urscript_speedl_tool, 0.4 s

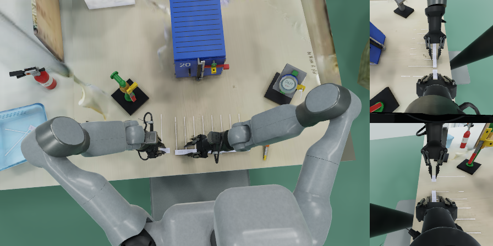R 0 1454 184, -64 77 -8, -5 6 100, 33. L -87 1423 182, 37 93 -4, 4 -6 -100, 19. Camera 1492, 0 98 20, 100 0 0

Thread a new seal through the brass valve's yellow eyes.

speedl(in_tool([-0.001, -0.001, -0.015, 0.00, 0.00, 0.00]), a=5) # right
rq_move(158) # right
speedl(in_tool([0.003, 0.000, -0.005, 0.00, 0.00, 0.00]), a=5) # left
rq_move(255) # left
